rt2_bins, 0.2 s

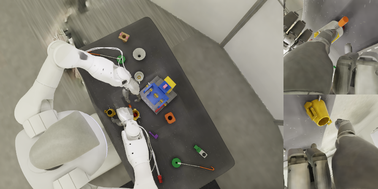R 275 67 89, -38 32 -87, -64 -77 0, 64, tips -56 -60 199, -54 -137 198, -23 -77 97, -4 -81 91, 15 -88 82. L 407 82 82, -42 -40 -81, 91 -26 -34, 31, tips -45 78 197, -43 116 196, -21 75 100, -1 76 94, 18 83 84. Camera 385 -87 1322, 8 14 -99, 87 -50 0

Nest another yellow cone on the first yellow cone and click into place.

0 126 129 127 128 128 128 86 128 128 128 128 128 128 128 128 128 128 128 128 128 128 128 128 128 128 128 128 128 169 128 128 128 128 128 128 128 128 128 128 128 128 128 128 128
